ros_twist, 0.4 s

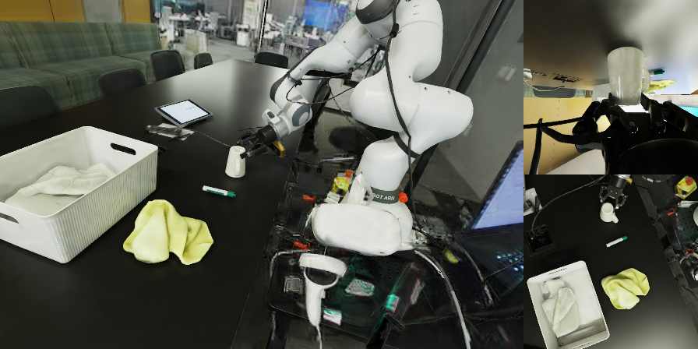R 462 -201 101, 60 67 -44, -75 66 -2, 63. Camera 170 660 575, 18 -83 -53, -95 -29 14

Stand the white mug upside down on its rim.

twist: {linear: {x: 0.000, y: 0.002, z: -0.002}, angular: {x: 0.01, y: 0.00, z: 0.00}}
gripper: {position: 0.023}
